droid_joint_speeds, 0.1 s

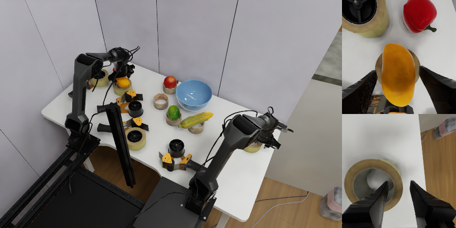R joints -21 117 -76 3 40 -10, 402 -453 51, 21 -5 -98, -22 -98 1, 46. L joints 2 118 -82 18 53 -76, 418 379 81, 10 25 -96, 93 -37 0, 88. Camera -435 -399 1144, 56 30 -77, 48 -88 1

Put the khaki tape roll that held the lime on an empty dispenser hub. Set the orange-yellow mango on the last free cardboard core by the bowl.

[0.00, 0.01, 0.01, 0.00, -0.01, 0.00, 0.55, 0.01, 0.00, 0.00, 0.00, 0.00, 0.01, 0.11]
